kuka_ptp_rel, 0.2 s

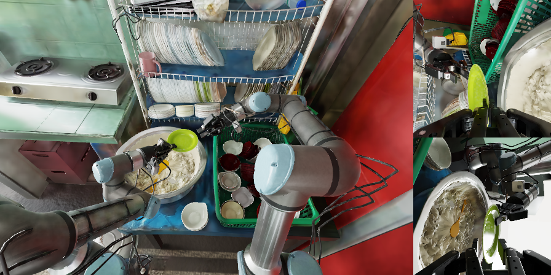R joints 87 -69 84 -63 -32 -47, 527 20 313, -31 86 -39, -14 37 92, 36. L joints 65 -92 146 -210 -110 -81, 461 145 292, 64 -67 -37, -25 28 -93, 4. Camera -79 29 964, 66 -4 -75, -2 -100 3

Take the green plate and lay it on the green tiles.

L: PTP_REL {A1 2.49, A2 -0.03, A3 -0.57, A4 1.14, A5 -1.15, A6 0.40}
L: GRIP(0.3)
